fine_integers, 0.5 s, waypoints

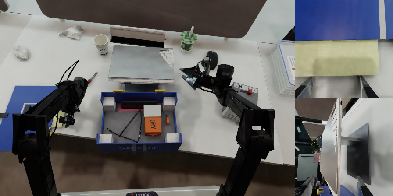R 536 -207 131, 58 77 -27, -2 -32 -95, 55. L 394 333 14, 0 48 -88, 100 -1 0, 66. Camera 4 8 850, 49 -5 -87, -4 -100 4
53640,-20671,13070,-18289,4411,-5763,5458,39371,33269,1369,-19548,-19276,-4954,6550

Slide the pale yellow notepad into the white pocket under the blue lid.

55622,-20392,12975,-17134,4335,-5183,5501,39364,33272,1473,-19412,-19251,-5123,6498
